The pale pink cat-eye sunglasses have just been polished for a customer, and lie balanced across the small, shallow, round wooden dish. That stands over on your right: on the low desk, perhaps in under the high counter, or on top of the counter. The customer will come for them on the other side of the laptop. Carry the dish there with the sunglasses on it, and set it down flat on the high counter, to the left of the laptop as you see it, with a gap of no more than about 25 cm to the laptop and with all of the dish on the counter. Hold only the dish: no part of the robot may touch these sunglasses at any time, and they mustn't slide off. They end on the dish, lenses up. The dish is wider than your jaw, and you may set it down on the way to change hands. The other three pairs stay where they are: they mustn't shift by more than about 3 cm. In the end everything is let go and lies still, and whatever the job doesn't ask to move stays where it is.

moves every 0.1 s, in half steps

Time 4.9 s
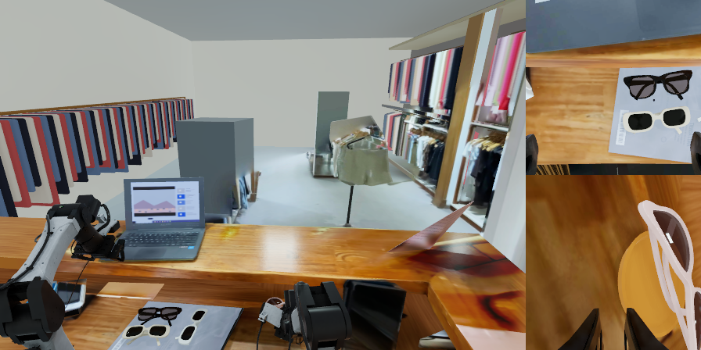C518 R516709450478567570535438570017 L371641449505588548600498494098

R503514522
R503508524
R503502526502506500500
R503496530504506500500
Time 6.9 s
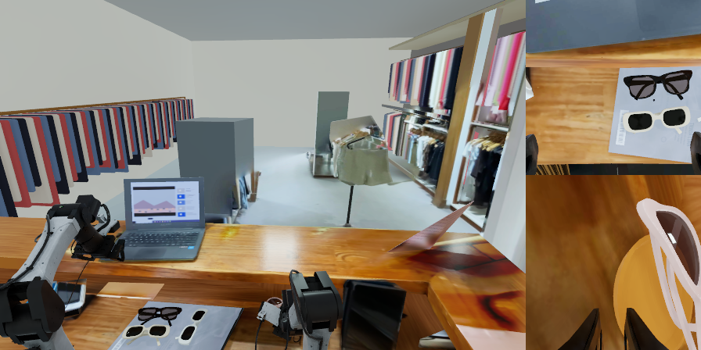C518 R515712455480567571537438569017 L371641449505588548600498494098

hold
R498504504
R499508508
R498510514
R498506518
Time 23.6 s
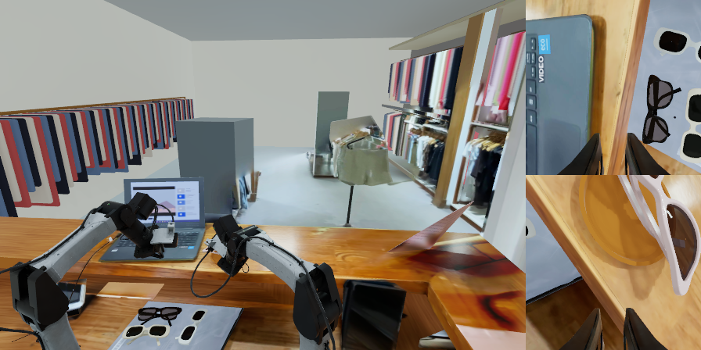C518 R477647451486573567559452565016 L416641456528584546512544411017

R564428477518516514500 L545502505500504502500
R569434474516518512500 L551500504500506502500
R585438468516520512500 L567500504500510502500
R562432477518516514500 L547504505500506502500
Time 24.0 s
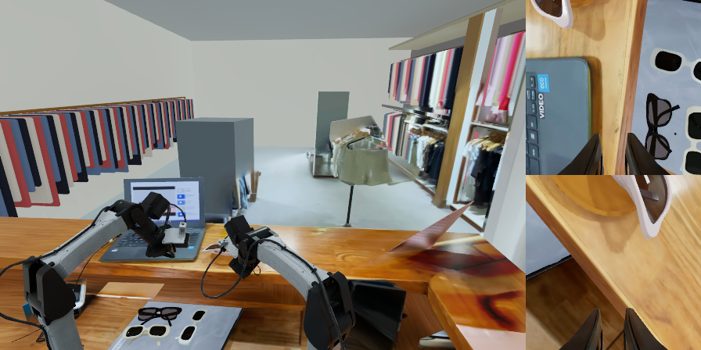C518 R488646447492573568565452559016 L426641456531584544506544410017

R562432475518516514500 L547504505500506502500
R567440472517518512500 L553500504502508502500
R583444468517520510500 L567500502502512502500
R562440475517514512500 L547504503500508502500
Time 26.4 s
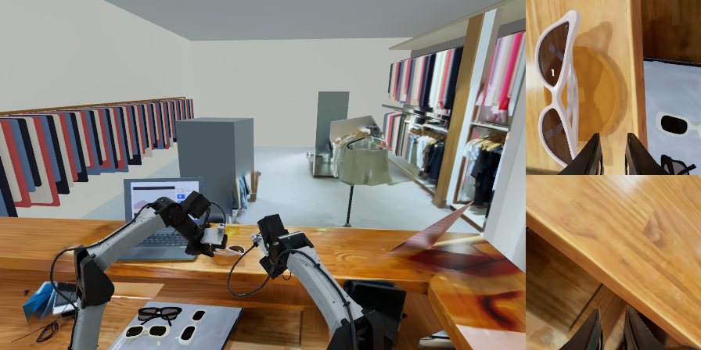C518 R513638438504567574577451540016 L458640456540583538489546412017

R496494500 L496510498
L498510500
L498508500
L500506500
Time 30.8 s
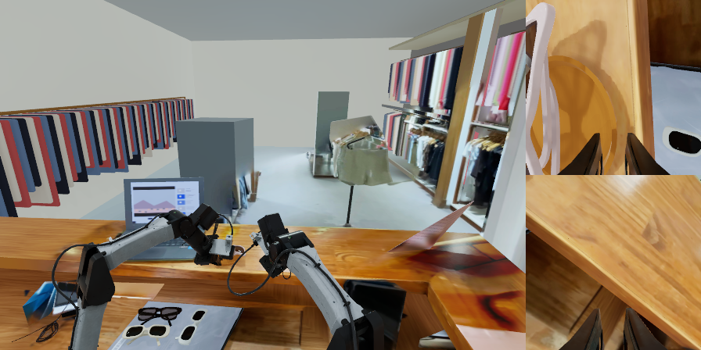C518 R513637438504567574577451540016 L463653461540583539488547412017

L506534515494502505500
L506532513494502505500
L504532514494500505500
L501526512
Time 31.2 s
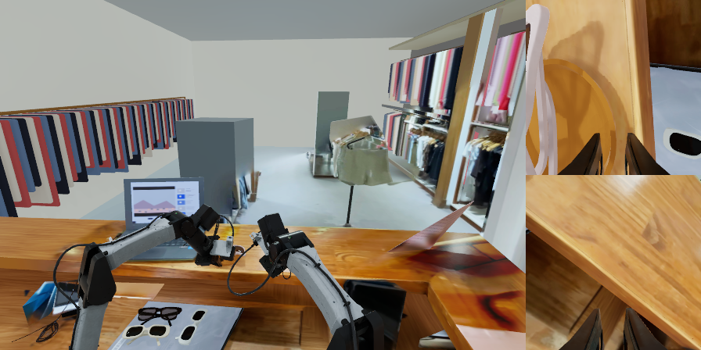C518 R513637438504567574577451540016 L464654462540583538487546412017

L501524512
L501524512
L501524512
L501522510
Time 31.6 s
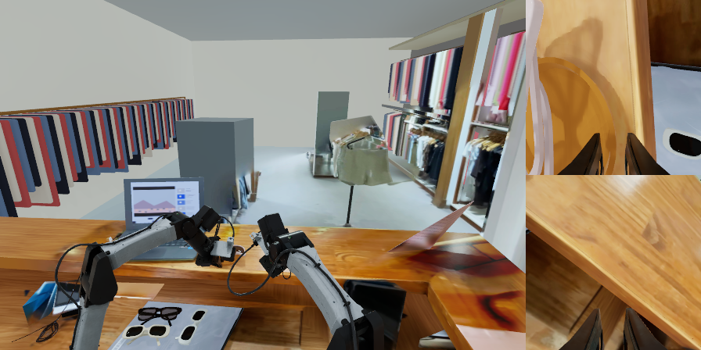C518 R513637438504567574577451540016 L464656463539584537487545412017

L501512506
L500506502
L500506502
L500506502
L500506502
L500506502
L500506502
L500506502
L500506502
L500506502
L500506502
L500508502498500500495
L502510504500500500495
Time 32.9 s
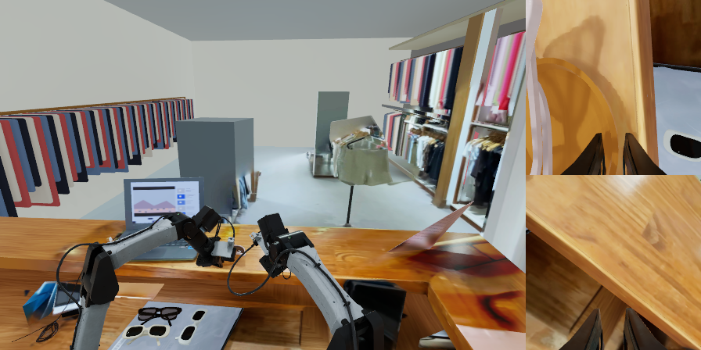C518 R513637438504567574577451540016 L464656463540584537487545412014

L502510502500500502495
L500508498498500502495
L498508496498500502495
L498506496498500502495
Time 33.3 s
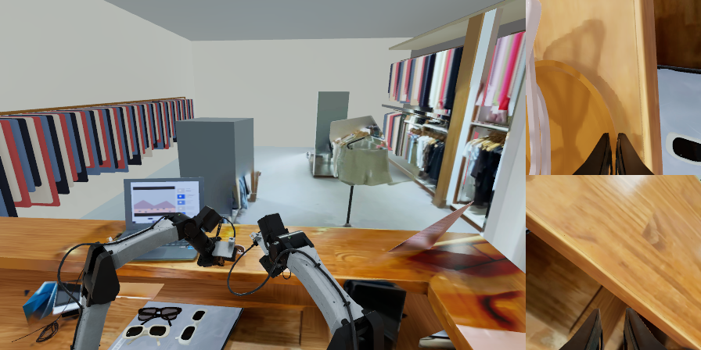C518 R513637438504567574577451540016 L465657464540584537487545412006

L496502496498500502495
L496496496498500502495
L496484496498500502495
L495470494500500502507
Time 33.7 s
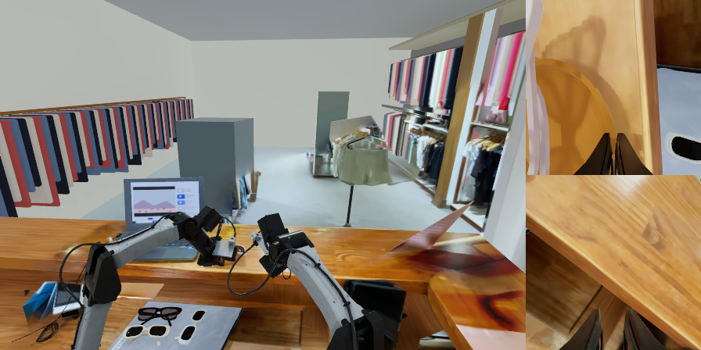C518 R513637438504567574577451540016 L465657464539585536487544411006

L495458494
L495446494
L496444496
L498444498507500493500
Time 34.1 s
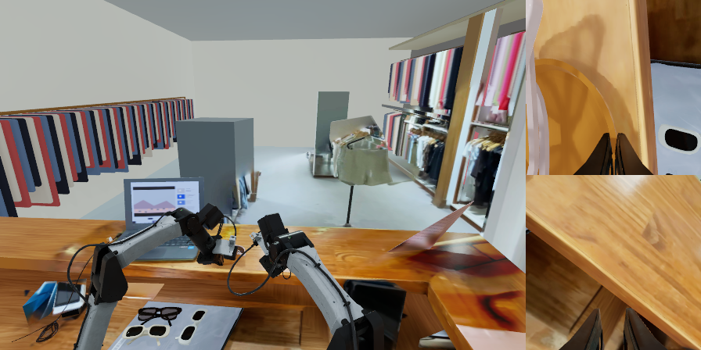C518 R513637438504567574577451540016 L464656463536587533485540410006

L500446500509500493500
L500446500511500491500
L500448500511500491500
L498448498511500491500
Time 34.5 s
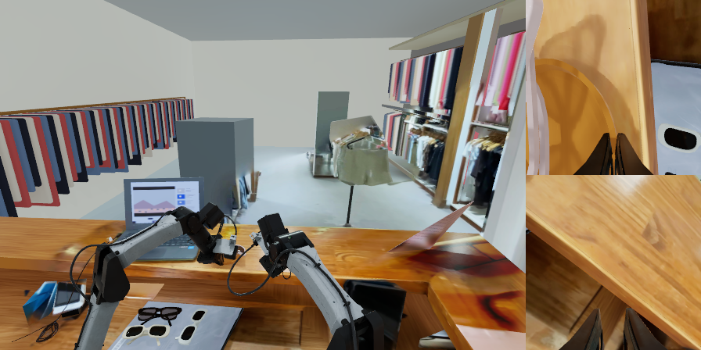C518 R513637438504567574577451540016 L464656463535588533485540410006

L498448498511500491500
L498448498511500491500
L498454498509500491500
L496460496507500493500
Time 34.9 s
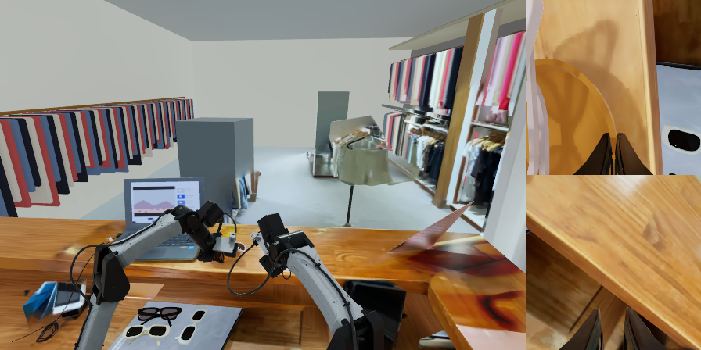C518 R513637438504567574577451540016 L465653464537586534486542410006

L495468494506500495500
L495472494506500495500
L495480494
L496488496
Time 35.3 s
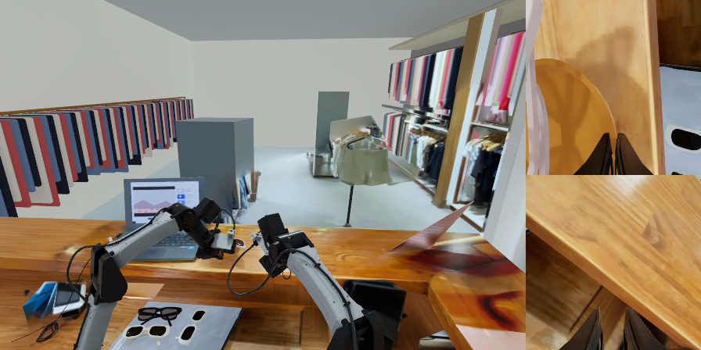C518 R513637438504567574577451540016 L464649463539584537487544411006

hold
L500508502
L502512502
L502512502
L502512502
L502512502
L502512500
L500512500
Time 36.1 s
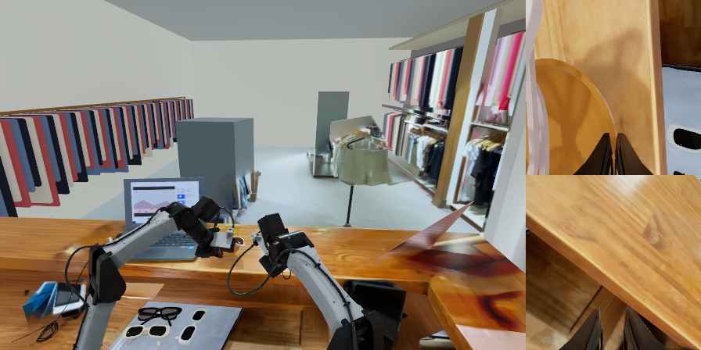C518 R513637438504567574577451540016 L464648463540584537487545412006

L500512500
L500510500
L502506500
L502506500
L502504500
L502504500
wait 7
L492500501
L482498504500498500500
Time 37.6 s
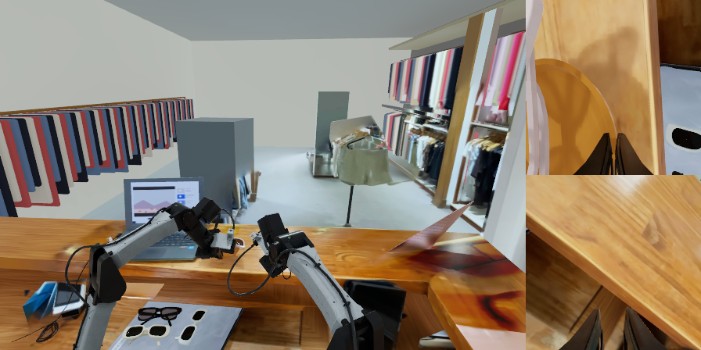C518 R513637438504567574577451540016 L464649463539584537487545412006

L456492505500492500500
L428488508500488500500
L409470511504486498500
L402450507507486493500
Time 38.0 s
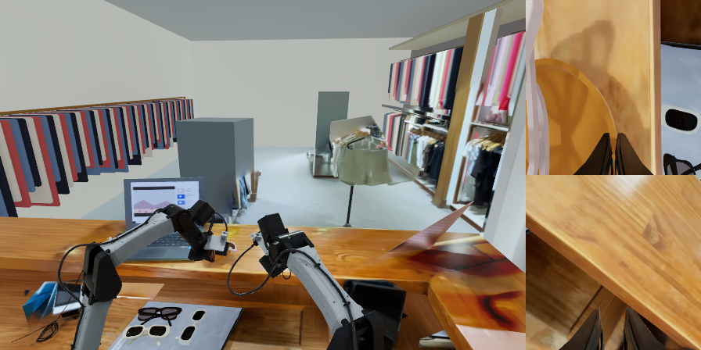C518 R513637438504567574577451540016 L454653466533587536491541409006

L406446503509488491500
L407456501507488493500
L411468500505490493500
L411474500503490494500
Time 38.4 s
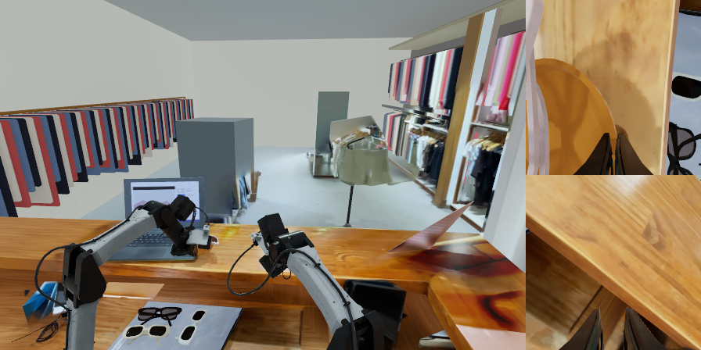C518 R513637438504567574577451540016 L438649468530586541500543410006

L439476497505494493500
L439474497505496493500
L433476496505494491500
L415478498505492493500
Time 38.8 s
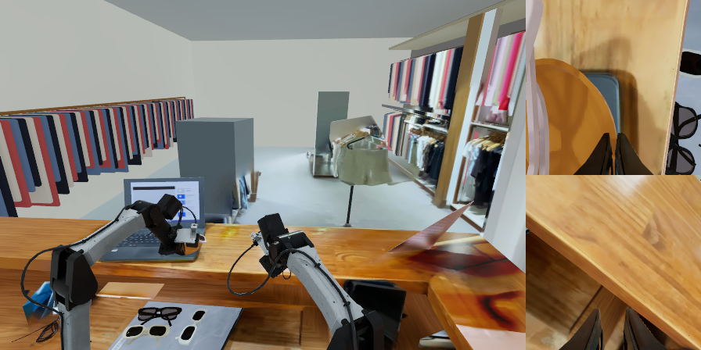C518 R513637438504567574577451540016 L426649470527587542505542410006

L439476495505494493500
L443474492505496493500
L437478493505496493500
L417480495505492493500
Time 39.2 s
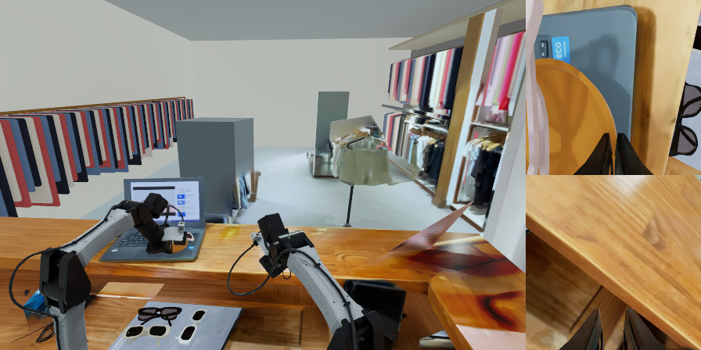C518 R513637438504567574577451540016 L414648472525586544511543410006

L441480493505496493500
L445478492505496493500
L441480493505496493500
L421482495503492494500
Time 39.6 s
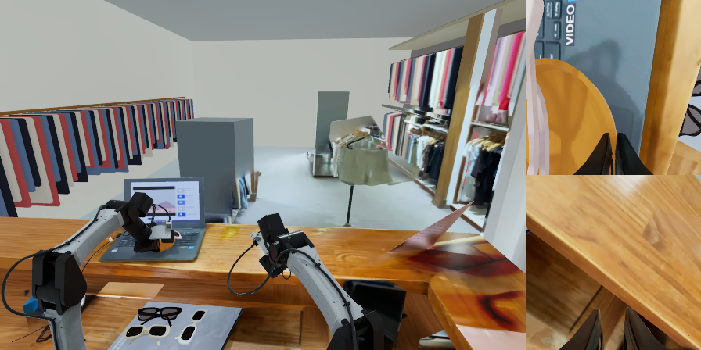C518 R513637438504567574577451540016 L402648474522586546517543412006

L443482491504496496500
L446482488504496496500
L442482489505496493500
L423480493505492493500
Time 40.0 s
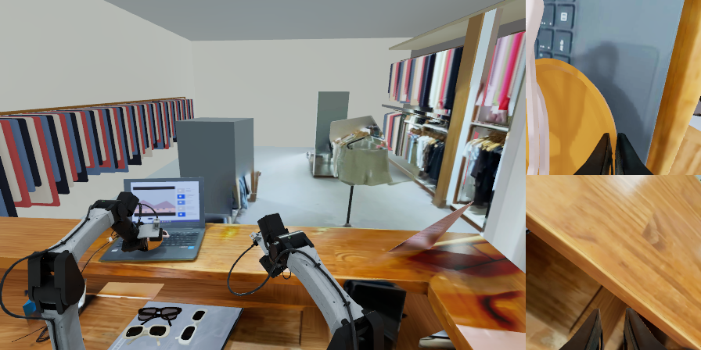C518 R513637438504567574577451540016 L390648475519586547523543413006

L446482488506496495500
L450482490506498495500
L445480492506498495500
L425480495506492495500
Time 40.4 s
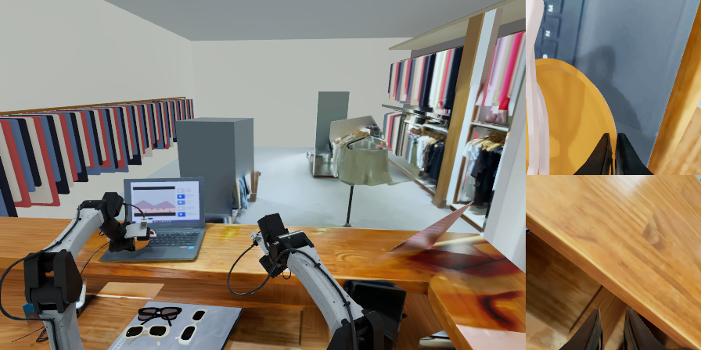C518 R513637438504567574577451540016 L378648475516586548529543414006

L449480498506496495500
L452478503506498495500
L445478508507496495500
L425480513507492495500
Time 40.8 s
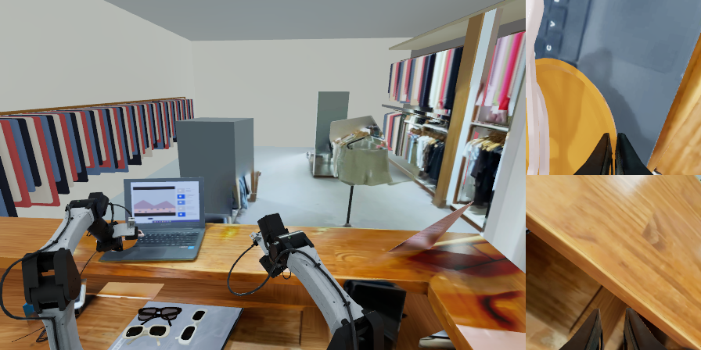C518 R513637438504567574577451540016 L367648475513586549534542416006

L449480510507496495500
L451480510507498495500
L445478510507496495500
L425478513508492497500
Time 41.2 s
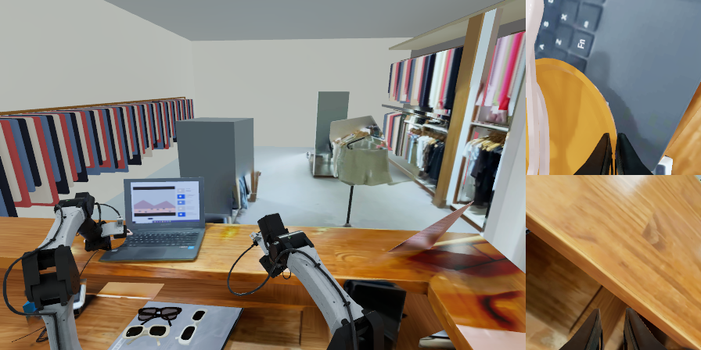C518 R513637438504567574577451540016 L355648477511586550539542418006

L447480510508496497500
L449482510508496497500
L443480511507496495500
L427482512508492497500
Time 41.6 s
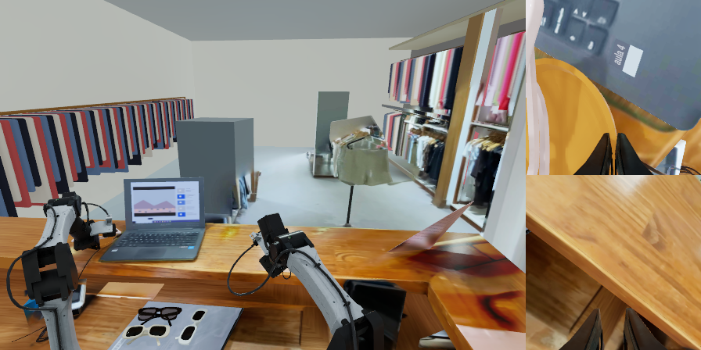C518 R513637438504567574577451540016 L343648479508586550544543421006

L421492511508492497500
L425498511508492497500
L441496511508494497500
L449502512508496497500
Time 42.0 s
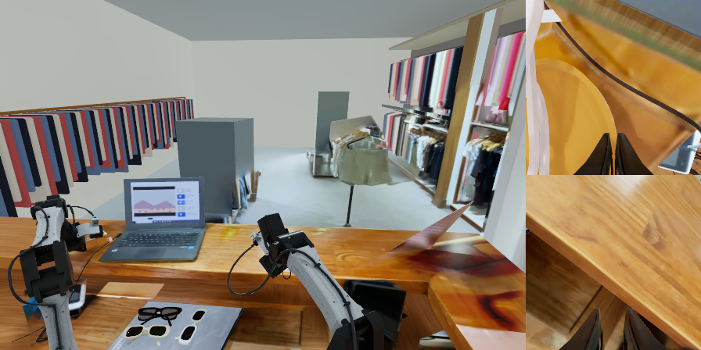C518 R513637438504567574577451540016 L330651480504586550549542424006

L457504513508496497500
L459504513510496497500
L473494509510498499500
L481496508510500499500
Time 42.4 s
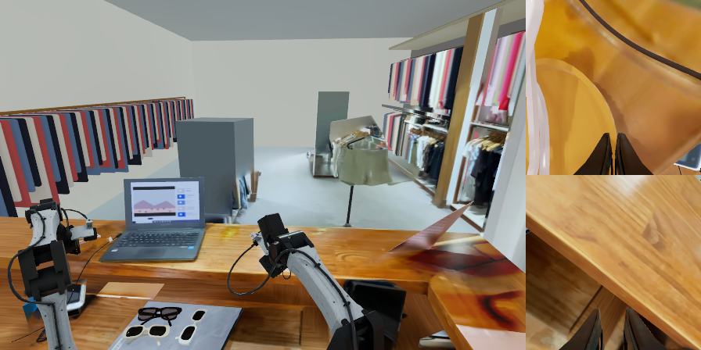C518 R513637438504567574577451540016 L324654481502586551552542426006

L487500508508502497500
L487508506506500495500
L488514503503500494500
L492514503503500494500
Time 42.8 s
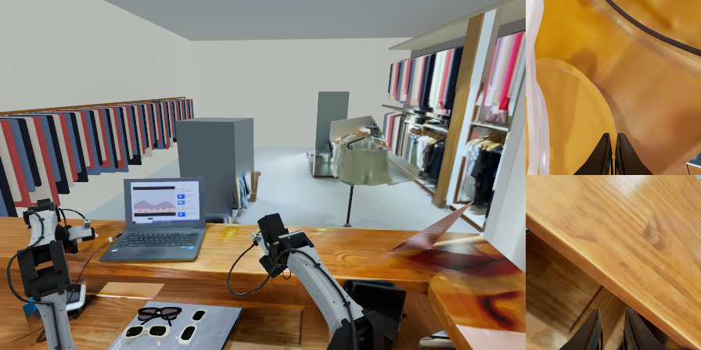C518 R513637438504567574577451540016 L321655481501585553552545427006

L496518500503502494500
L498520500503502494500
L500518500501502494500
L502510500503502494500
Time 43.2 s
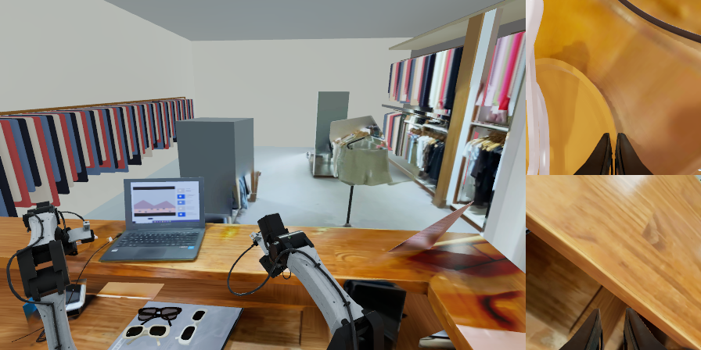C518 R513637438504567574577451540016 L320657482501585553552545427006

L504512496
L504512496
L505510491
L505510491
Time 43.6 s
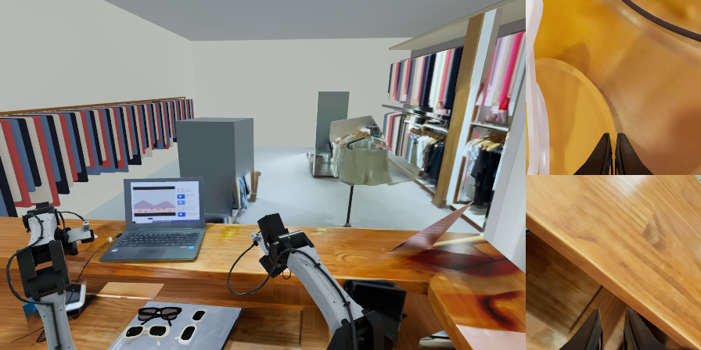C518 R513637438504567574577451540016 L320657483502584555552546428006

L505510491
L505510491
L505510491
L505510491
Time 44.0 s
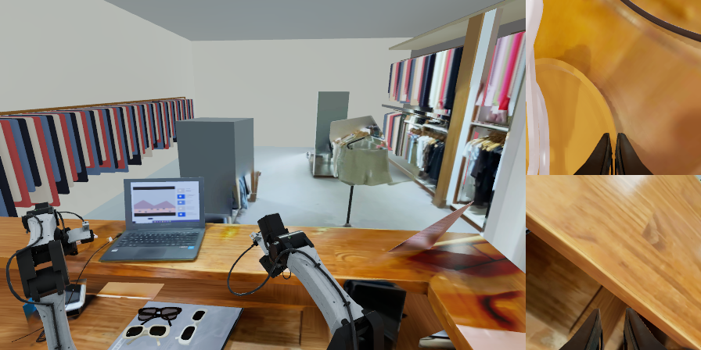C518 R513637438504567574577451540016 L320657483503583556552546428006

L505510491
L503508494
L502508496
L500508496
L500508496
L502508498
L500506498
L500506498
L500506498
L500506498
L500506498
L500506498
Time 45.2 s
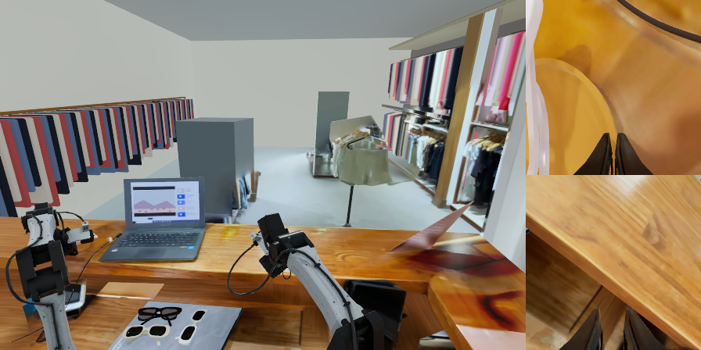C518 R513637438504567574577451540016 L320657483503583556552546428006

L500506498496500500514
L500506498496500500511
L500508498496498500507
L498512500
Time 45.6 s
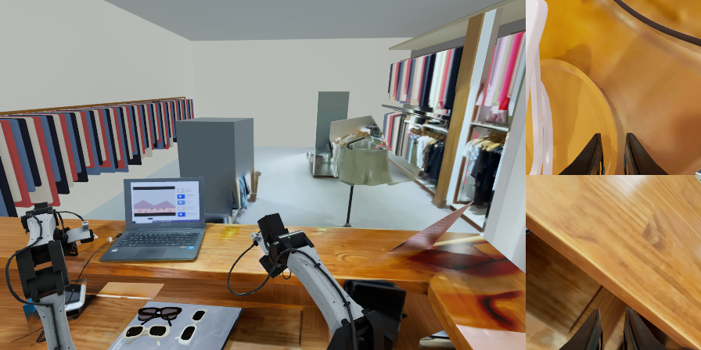C518 R513637438504567574577451540016 L320656482503583556552547428016

L498512500
L498512500
L500506498
L500500496498498502500
L503482492502498504500
L507466487505498507500
L510444485511498511500
L510420485518498514500
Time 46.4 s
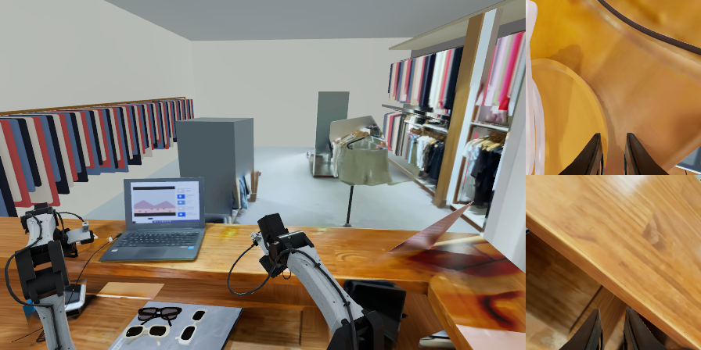C518 R513637438504567574577451540016 L322656479503584554552545428017

L515402476520500516500
L521386469524500517500
L524386461524500517500
L527392457524500517500
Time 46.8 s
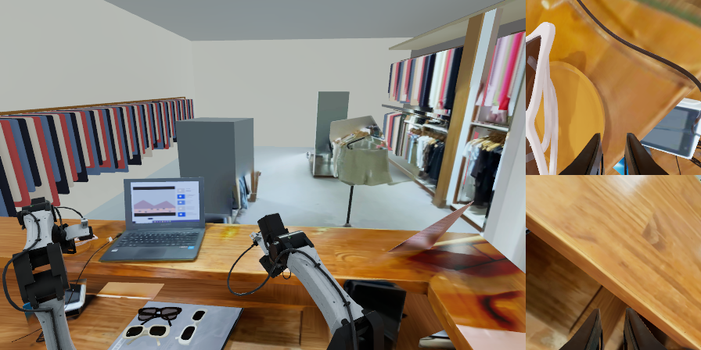C518 R513637438504567574577451540016 L326647473500582557551549429017

L520414465520500514500
L512434479517500512500
L505446489515502510500
L504452496513502509500
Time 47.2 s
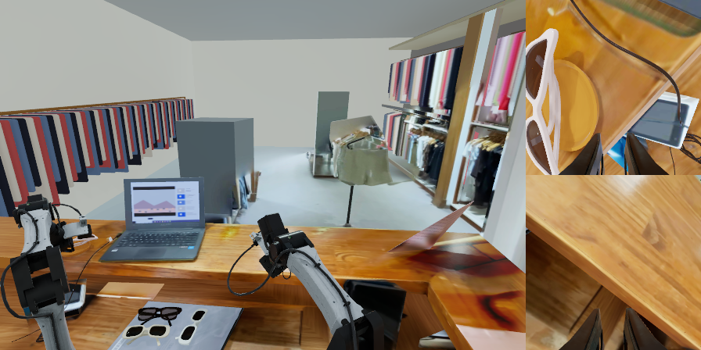C518 R513637438504567574577451540016 L328643469499581558551550430017

L502450500515502510500
L500448504517502510500
L500448504517502510500
L500448504517502510500
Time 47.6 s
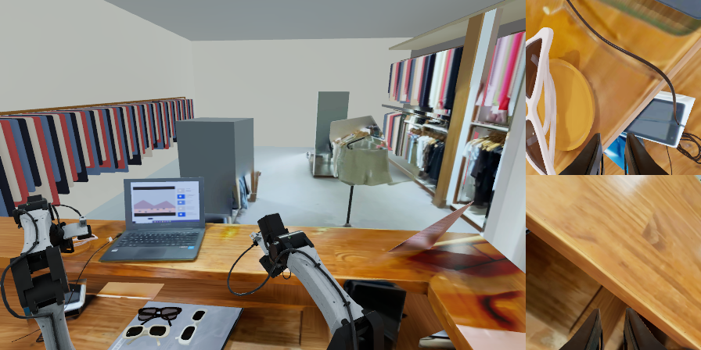C518 R513637438504567574577451540016 L328643468500582557551549430017

L500448504517502510500
L501450506517502510500
L501458506513502509500
L501472506509502505500
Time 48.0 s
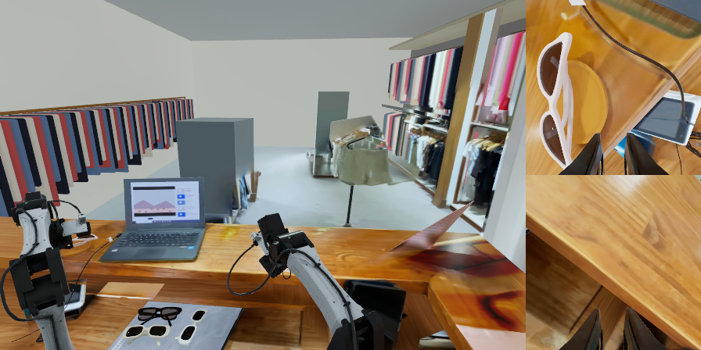C518 R513637438504567574577451540016 L328638468497578562549555433017

L501484506504500504500
L500492504
L500496502
hold
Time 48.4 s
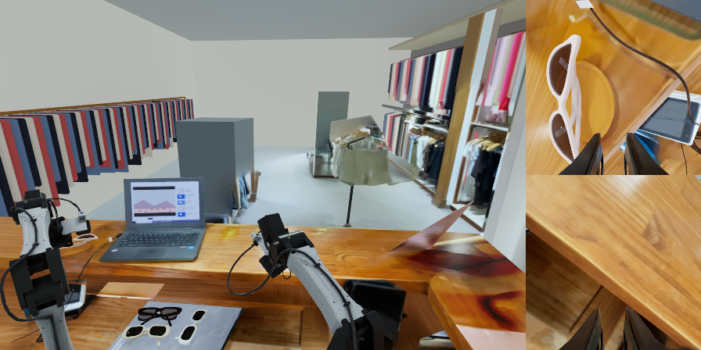C518 R513637438504567574577451540016 L328637468496577563548557433017

hold
hold
hold
hold
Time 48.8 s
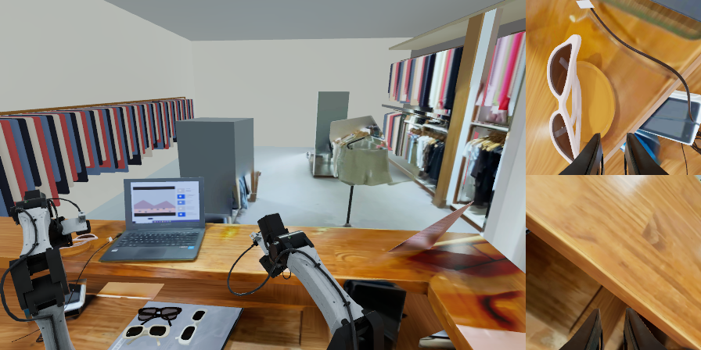C518 R513637438504567574577451540016 L328637468496577563548557433017

hold
hold
hold
hold
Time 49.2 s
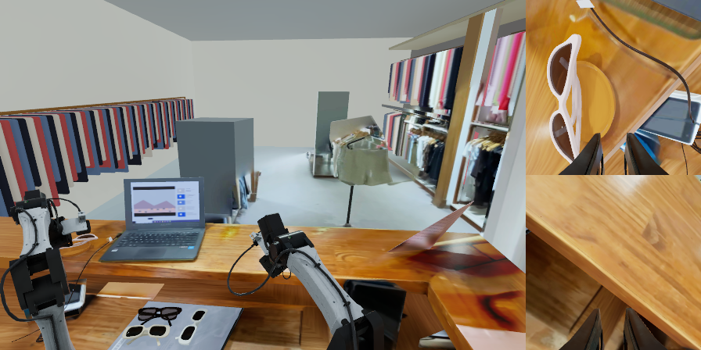C518 R513637438504567574577451540016 L328637468496577563548557433017

hold
hold
hold
hold
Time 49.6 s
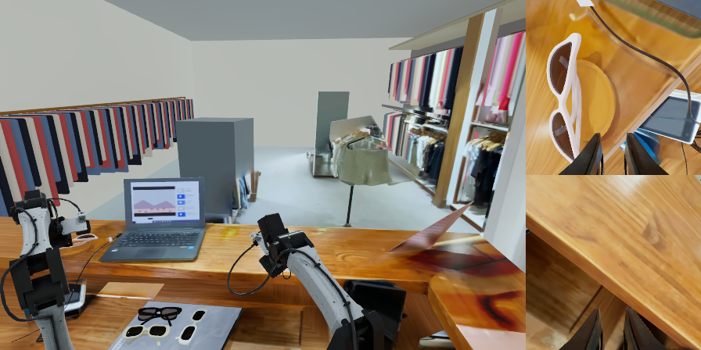C518 R513637438504567574577451540016 L328637468496578563548557433017

done
